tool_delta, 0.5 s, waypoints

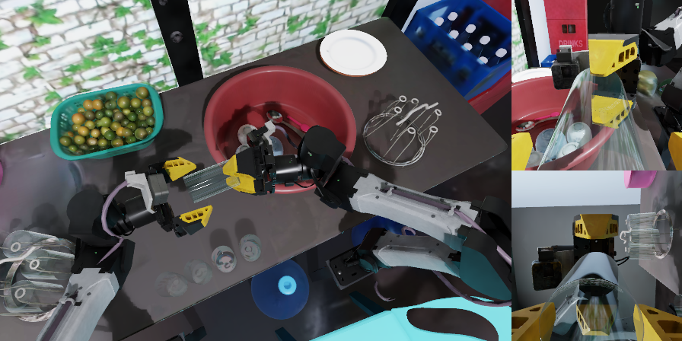R -51 522 222, -99 1 -13, 1 100 -2, 52. L -115 521 195, 91 1 42, 42 -2 -91, 92. Camera 808, 0 91 41, 100 0 0

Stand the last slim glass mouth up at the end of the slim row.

R500500499500500500494 L501501500500500501454
